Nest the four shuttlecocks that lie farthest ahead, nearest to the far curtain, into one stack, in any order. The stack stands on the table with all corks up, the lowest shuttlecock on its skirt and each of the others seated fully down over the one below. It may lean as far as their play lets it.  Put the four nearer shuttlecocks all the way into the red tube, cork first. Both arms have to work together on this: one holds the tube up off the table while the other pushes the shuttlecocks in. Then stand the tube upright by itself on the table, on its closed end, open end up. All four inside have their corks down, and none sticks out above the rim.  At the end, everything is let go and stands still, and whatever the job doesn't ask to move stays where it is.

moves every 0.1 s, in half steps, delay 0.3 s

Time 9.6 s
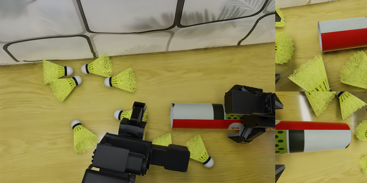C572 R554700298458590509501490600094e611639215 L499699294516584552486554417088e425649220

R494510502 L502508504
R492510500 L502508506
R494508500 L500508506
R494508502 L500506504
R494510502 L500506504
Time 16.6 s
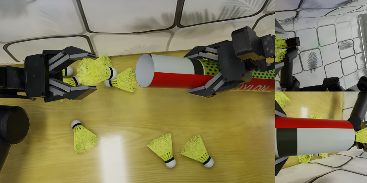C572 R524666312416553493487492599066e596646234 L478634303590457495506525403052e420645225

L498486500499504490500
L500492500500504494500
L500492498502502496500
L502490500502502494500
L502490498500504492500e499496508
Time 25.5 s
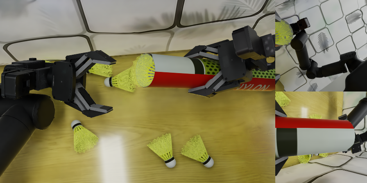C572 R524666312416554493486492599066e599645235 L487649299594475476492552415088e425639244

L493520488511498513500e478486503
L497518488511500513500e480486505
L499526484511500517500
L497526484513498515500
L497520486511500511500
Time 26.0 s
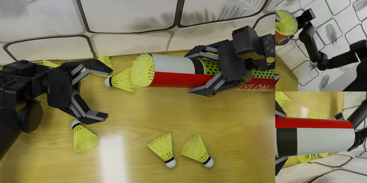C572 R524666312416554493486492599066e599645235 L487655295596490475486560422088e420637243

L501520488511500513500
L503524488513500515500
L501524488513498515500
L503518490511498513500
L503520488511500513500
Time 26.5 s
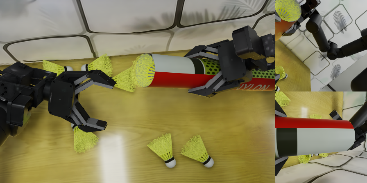C572 R524666312416554493486492599066e599645235 L487661292597504475478565428088e417635242

L507522488513500515500e493506480
L507524488511500515500e491508477
L505516492511498511500
L507518492511500513500
L511522491511500515500
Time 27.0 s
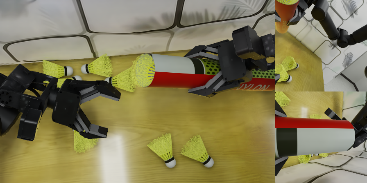C572 R524666312416554493486492599066e599645235 L489667289595521476468569435088e413635239

L513522489511500517500
L509518491511500513500
L511516491511500513500
L513522491511502515500
L515522491511502515500
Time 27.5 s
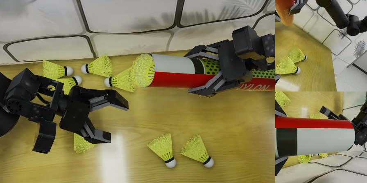C572 R524666312416554493486492599066e599645235 L491673286591536479459571442088e410635235

L514516493509500513500
L514516493511502513500
L516520495513502517500
L520520495511502517500
L516512493509502511500
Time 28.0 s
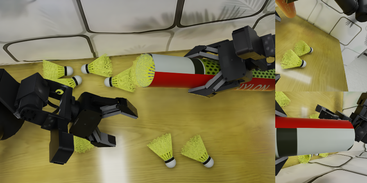C572 R524666312416554493486492599066e599645235 L494678284585550482448569450088e409635232

L514514495509502511500
L516516495511502515500
L518514495511502515500
L518512495509504511500
L512508495504502508500
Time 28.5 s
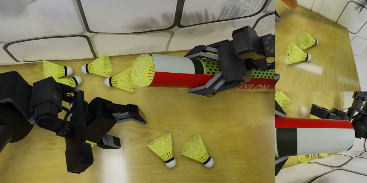C572 R524666312416554493486492599066e599645235 L498683284576563487438566457088e409636230

L512508497504502508500
L512510497507502510500
L514510497509502509500
L512508497507502510500
L512508495504502508500
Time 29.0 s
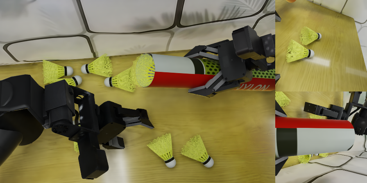C572 R524666312416554493486492599066e599645235 L500686283569572490431562463088e410637230

L512506497506502508500e512512495
L508506498504502506500
L508504498504500504500
L506506500504500506500
L508506500504500506500
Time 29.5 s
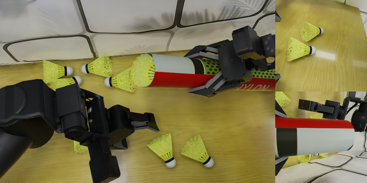C572 R524666312416554493486492599066e599645235 L503688283563578493425558468088e412639230

L510508499504502506500
L510508497504502508500
L510506497504500508500
L510506499504500506500
L510508497504502506500
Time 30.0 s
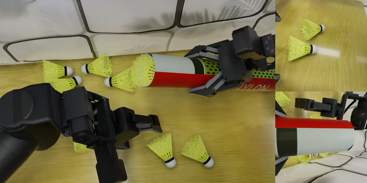C572 R524666312416554493486492599066e599645235 L504690283558581497422555470088e413640229

L508506498504502504500
L506502498
hold
hold
hold
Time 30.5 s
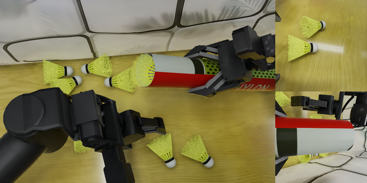C572 R524666312416554493486492599066e599645235 L505692283554584500419552473088e415641230

L508510498
L514520499
L514524497
L512522497
L510522497
L510520499
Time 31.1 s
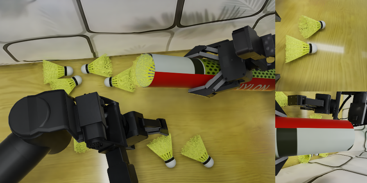C572 R524666312416554493486492599066e599645235 L507694283554584500419552474088e416642230

L510518499
L508514500
L506514500
L506512500
L506510500
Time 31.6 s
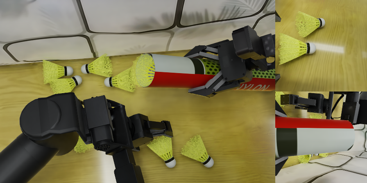C572 R524666312416554493486492599066e599645235 L510698282554584500419552473088e419643230

L504510500
L504510500
L504510500
L506510500
L504510500
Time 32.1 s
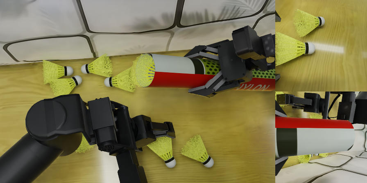C572 R524666312416554493486492599066e599645235 L511701282554584500419552473088e420644230

L504510500
L504510500
L504510500
L504510500
L504510500
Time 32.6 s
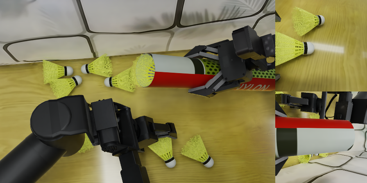C572 R524666312416554493486492599066e599645235 L513703282554584500419552473088e421644231

L504506500
L502504500
hold
hold
hold
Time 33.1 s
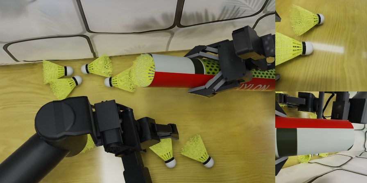C572 R524666312416554493486492599066e599645235 L514705282554584500419552473088e423645231

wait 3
L500500500500500500461
L500500500500500500461
L500500500500500500470
L500500500500500500489
hold
hold
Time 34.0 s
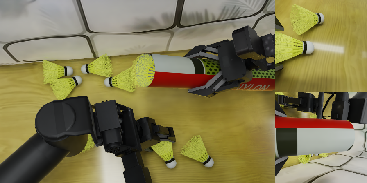C572 R524666312416554493486492599066e599645235 L514705282554584500419552473057e423645231

hold
L500500500500500500507
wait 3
L492478500504494500500
L486458501508488501500
L470432502514478501500
L462412502518472499500
L454404501520468499500
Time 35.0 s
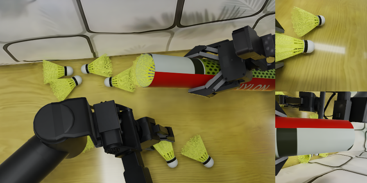C572 R524666312416554493486492599066e599645235 L512701283554584504420552471053e420644227

L452402501520468499500
L450400503518470499500
L448400507520470501500
L447402513520470501500
L447404513518470499500
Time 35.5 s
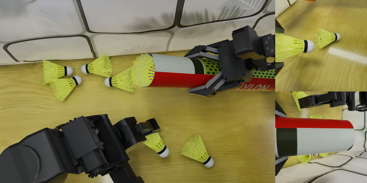C572 R524666312416554493486492599066e599645235 L502680284549582530428558461053e411642214

L443404522520470499500e494496466
L445404525520470499500e502502474
L448408531520468499500
L452408535522468499500
L458418539522470497500
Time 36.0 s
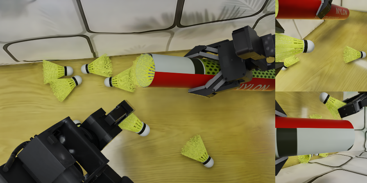C572 R524666312416554493486492599066e599645235 L488656289537574556440565453053e407640205

L465424542522470497500
L477438550520470497500
L493448553520474497500
L500474532510486497500
L503492510
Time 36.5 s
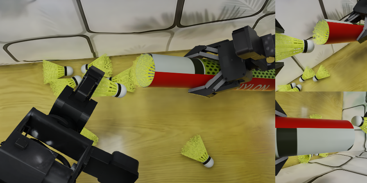C572 R524666312416554493486492599066e599645235 L477635300518561577454574451053e412644207

hold
hold
hold
L510508501500500502500
L518514505500502504500
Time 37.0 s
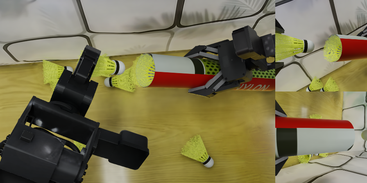C572 R524666312416554493486492599066e599645235 L476630305511556582459578453053e419648211

L526518504
L524516506502504504500
L526516506502504504500
L522514505500502504500
L524514502
L524516504
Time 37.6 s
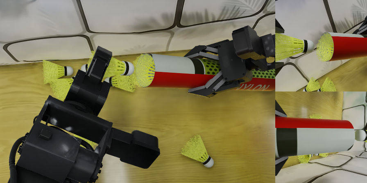C572 R524666312416554493486492599066e599645235 L481634307511556582456577454053e423649212

L524516504
L522514503
L520512503
L520512503
L518510503
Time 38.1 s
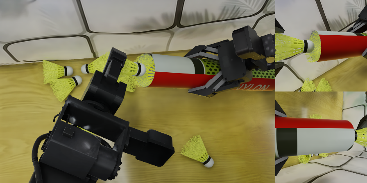C572 R524666312416554493486492599066e599645235 L487637308511556582455577454053e427651213

L516508503
L514508503
L512508501
L508506501
L508506501
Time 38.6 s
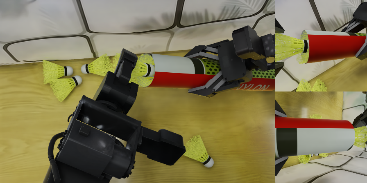C572 R524666312416554493486492599066e599645235 L491640308511556582455577454053e431652213

L508506501
L510506501
L508506501
L508504500
L508504500
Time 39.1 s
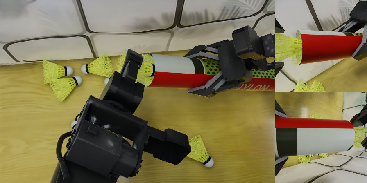C572 R524666312416554493486492599066e599645235 L493642309511556582455577454053e433653213

L510506501
L510508501
L508506501
L508506501e497498508
L510504501e495498510
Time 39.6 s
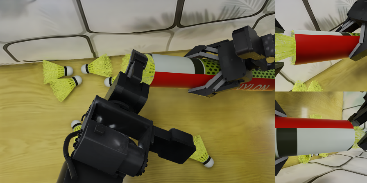C572 R524666312416554493486492599066e599645235 L495643309511556582455577454053e434653213

L506502500
hold
hold
hold
L498502500500500502536
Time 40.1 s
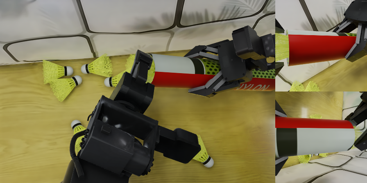C572 R524666312416554493486492599066e599645235 L497644309511556582455577454053e434653215

L498502500500500500536
L498500500500500500526
L500500500500500500508
hold
hold
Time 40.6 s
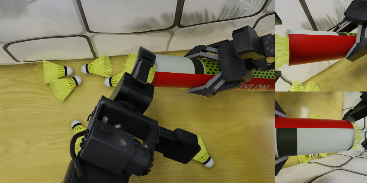C572 R524666312416554493486492599066e599645235 L497644309511556582455577454088e434653214

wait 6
L501496488500502500500
L503494478498504500500
L506492472498506500500
L506492476
L511502477496506498500
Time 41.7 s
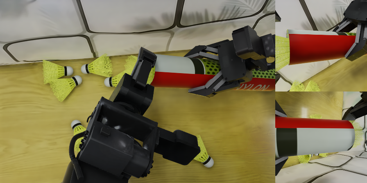C572 R524666312416554493486492599066e599645235 L497643308512556582454576454089e434653214

L517510479494508498500
L519514479494510500500
L521512477494510500500
L521512477494510498500
L521512479494510498500
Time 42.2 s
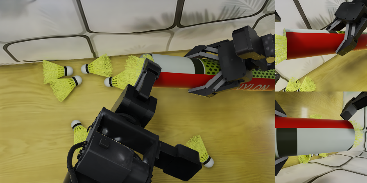C572 R524666312416554493486492599066e599645235 L500644303516559579453575454089e433653212

L517512481494508500500
L517514483494508500500
L519516483494508498500
L519518483494508498500
L519522483494508500500
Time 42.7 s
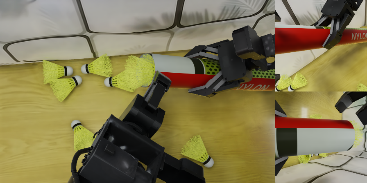C572 R524666312416554493486492599066e599645235 L504647298522563575449573454089e432653211

L517522483494506500500
L517522483494506500500
L519522483494508500500
L515516487496506500500
L511518487496506500500
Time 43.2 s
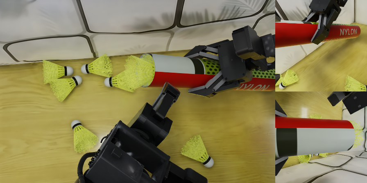C572 R524666312416554493486492599066e599645235 L508651294527566570447571453089e432653210

L513522485496506498500
L515526485494506500500
L515526483494506500500
L515524485494506500500
L517524485494506500500
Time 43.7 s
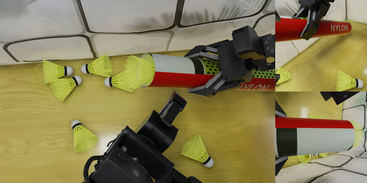C572 R524666312416554493486492599066e599645235 L512656290531569566444569454089e432653209

L517524485494506500500
L513518487496504498500
L511518489496504498500
L511524487494504500500
L513528487494506500500
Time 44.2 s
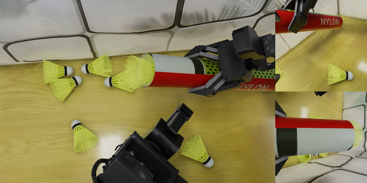C572 R524666312416554493486492599066e599645235 L515662287533572561442567453089e432653208

L515528485494506500500
L511528487494506500500
L513528485494506500500
L511526487494504500500
L509520489
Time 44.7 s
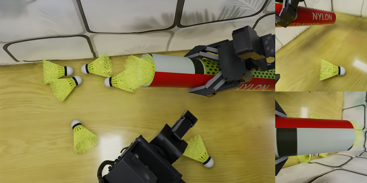C572 R524666312416554493486492599066e599645235 L518667284536574556440565452089e432653207

L509520489496504500500
L511524487494506500500
L511528487492506499500
L509528489494506498500
L507528492494504500500
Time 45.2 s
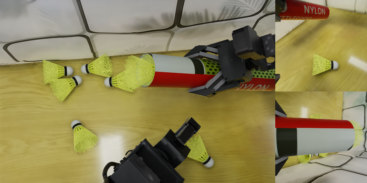C572 R524666312416554493486492599066e599645235 L521673282538577552438562452089e432653206

L507528490494504502500
L511526489494506500500
L509520491496504498500
L506518496496502500500
L506518496496504500500
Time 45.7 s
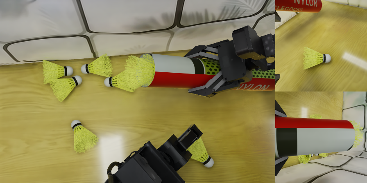C572 R524666312416554493486492599066e599645235 L523680279540580545436559451089e432653206

L508518496496504500500
L506516498496502500500
L506514498496502498500
L506512498498504498500
L504512498
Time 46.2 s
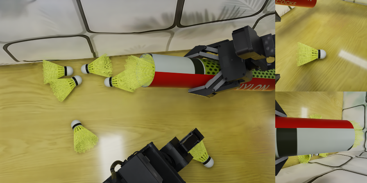C572 R524666312416554493486492599066e599645235 L524684278541581541435558451089e432653206

L502512500498502500500e506502498
L502512498
L502510500496500500500
L504510498
L504508500498502500500
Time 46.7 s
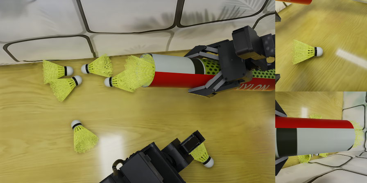C572 R524666312416554493486492599066e599645235 L525687277542582539434557451089e432653207

L504508500
L504508500498502500500
L504508498
L506508498498502498500
L506510498
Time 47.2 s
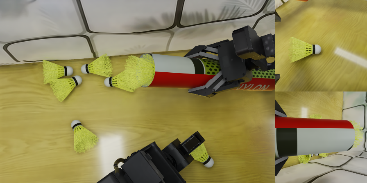C572 R524666312416554493486492599066e599645235 L525690276542583536433555450089e433653207

L504508500
hold
hold
hold
hold
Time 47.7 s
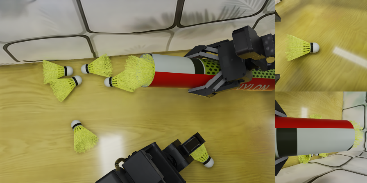C572 R524666312416554493486492599066e599645235 L526692276543583535433555450089e433653207

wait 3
L504510504
L508518507
L511522509
L511520509
L508520507
L506518506
L506516506
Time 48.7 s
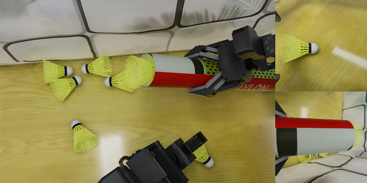C572 R524666312416554493486492599066e599645235 L528695277543583535433556450089e435654208

L506512506
L506512506
L504512506
L502508504e499498516
L502506504e497498516
